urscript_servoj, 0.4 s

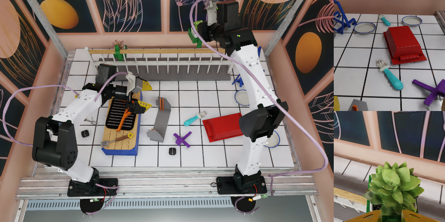R joints 15 112 128 -46 -2 -1, 523 -152 361, 82 27 -51, 30 -95 -1, 16. L joints -15 91 63 -22 68 47, 306 68 211, 0 -96 -29, -100 0 1, 73. Camera -164 1 945, 48 0 -88, -1 -100 0
servoj([0.2686, 1.9478, 2.2385, -0.8100, -0.0380, -0.0117]) # right
rq_move(212) # right
servoj([-0.2548, 1.5829, 1.0947, -0.3782, 1.1908, 0.8242]) # left
rq_move(54) # left

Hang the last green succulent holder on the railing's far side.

servoj([0.2535, 2.1343, 2.3726, -0.6709, 0.2103, 0.1100]) # right
rq_move(254) # right
rq_move(51) # left
